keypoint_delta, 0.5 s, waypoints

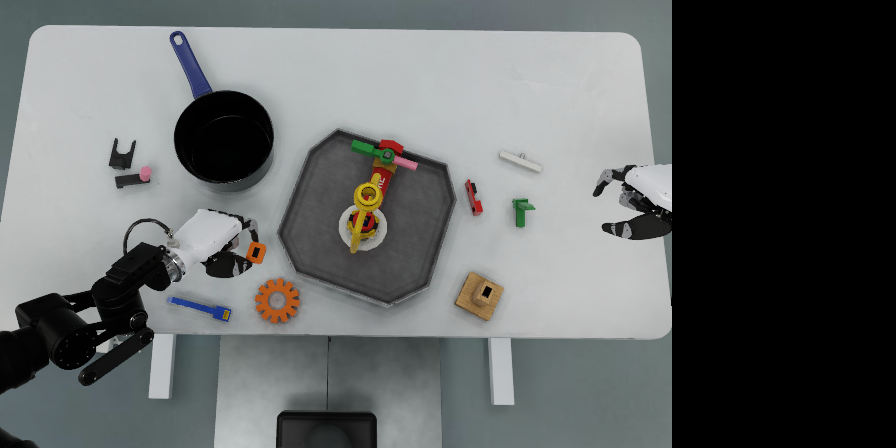R 391 842 233, -69 71 -11, -16 0 99, 42, tips -53 106 197, -55 183 186, -64 128 153, -84 130 144, -104 131 134. L -140 982 198, 72 67 -19, 25 1 97, 32, tips 39 124 192, 44 183 195, 56 131 159, 76 135 150, 96 137 141. Camera 993, 0 97 24, 100 0 0

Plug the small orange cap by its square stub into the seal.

R500500500500499496499499505t500500500i500499500 L630432563489500459503501522i500500500
